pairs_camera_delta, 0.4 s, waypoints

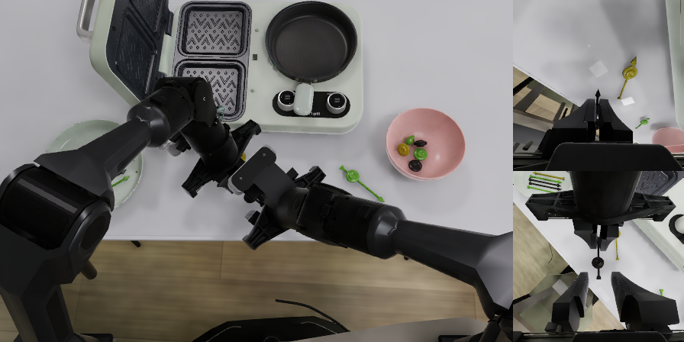R 14 54 816, -31 0 95, 68 -70 22, 35. L -37 19 853, 29 54 79, 68 -70 22, 2. Camera 857, -4 -34 -94

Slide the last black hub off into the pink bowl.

R: position x=-22 y=-11 z=+16 rotation rx=+0.2 ry=-0.4 rz=+0.3 grip=+1 | L: position x=+0 y=-1 z=+0 rotation rx=+0.0 ry=+0.1 rz=+0.1 grip=-2
